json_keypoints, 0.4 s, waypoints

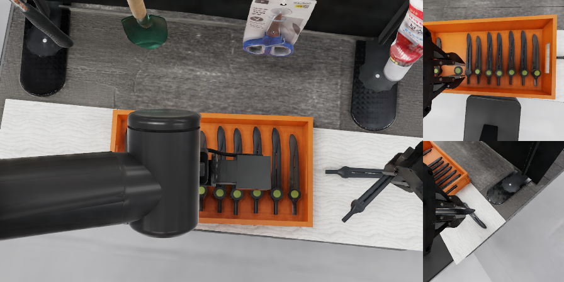R 455 -291 93, 18 19 -96, -64 -72 -27, 13. L 411 38 66, 1 0 -100, -100 -6 -1, 20. Camera 298 -21 950, 21 2 -98, 9 -100 0
{"right": {"points": [433.5, -314.8, 208.9, 465.7, -279.7, 97.5, 444.6, -303.2, 88.8]}, "left": {"points": [409.3, 37.2, 186.3, 390.5, 36.6, 66.1, 430.5, 39.0, 66.5]}}

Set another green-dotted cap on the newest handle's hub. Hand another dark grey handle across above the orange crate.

{"right": {"points": [433.4, -315.1, 209.3, 461.6, -284.4, 96.3, 448.4, -299.2, 90.9]}, "left": {"points": [408.0, 36.2, 185.1, 393.8, 35.6, 65.1, 423.5, 37.5, 65.2]}}
